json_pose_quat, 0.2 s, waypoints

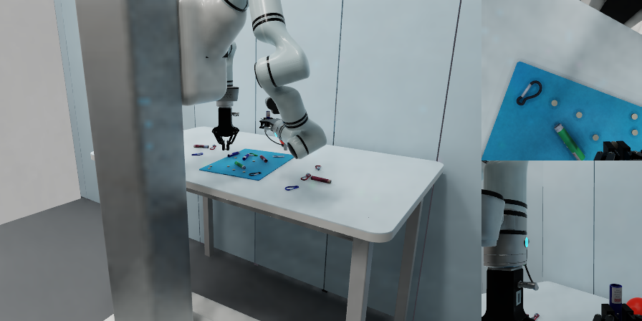R 258 -105 174, 66 75 0, 75 -66 0, 12. L 195 26 78, -1 -1 -100, -48 88 0, 8. Camera -765 -737 390, 78 57 -28, 59 -81 -1
{"right": {"position": [0.258, -0.105, 0.174], "rotation": [0.289, -0.643, -0.291, -0.646], "gripper": 0.012}, "left": {"position": [0.195, 0.026, 0.078], "rotation": [0.003, 0.246, -0.969, 0.002], "gripper": 0.008}}

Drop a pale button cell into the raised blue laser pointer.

{"right": {"gripper": 0.000}, "left": {"position": [0.229, 0.004, 0.128], "rotation": [-0.001, 0.243, -0.970, 0.001], "gripper": 0.000}}
